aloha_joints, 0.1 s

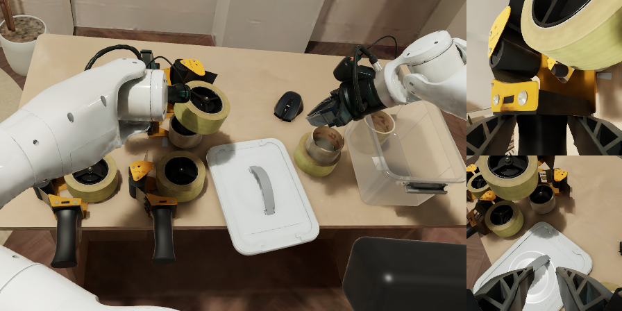R joints 29 -59 -50 -79 100 24 37, 524 -65 233, 16 57 -81, 87 -46 -15, 29. L joints 5 -26 6 -102 -11 37 -28, 571 265 206, 70 -4 -71, -71 -9 -70, 44. Camera -33 203 853, 57 -14 -81, 0 -99 17
[0.085, -0.448, 0.099, -1.774, -0.185, 0.642, -0.485, 0.52, 0.509, -1.027, -0.872, -1.384, 1.745, 0.414, 0.638, 0.34]

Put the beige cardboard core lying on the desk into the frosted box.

[0.131, -0.415, 0.070, -1.742, -0.264, 0.635, -0.416, 0.00, 0.497, -1.067, -0.912, -1.303, 1.649, 0.397, 0.733, 0.33]
